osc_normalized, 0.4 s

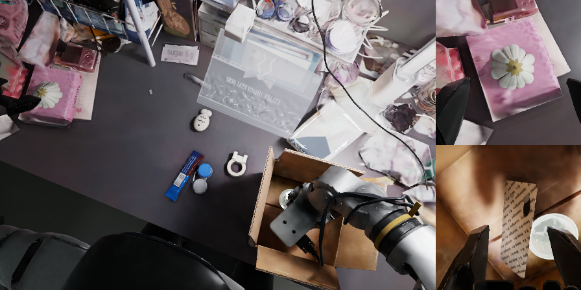R 203 -144 42, -16 2 -99, 47 88 -6, 48. L 213 438 113, 61 -8 -79, -11 -99 1, 76. Camera 99 -14 727, 24 10 -97, 37 -93 0

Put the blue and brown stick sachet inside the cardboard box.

[0.005, 0.006, 0.004, 0.004, -0.006, 0.007, -0.22, 0.000, 0.000, 0.000, 0.000, 0.000, 0.000, -0.87]
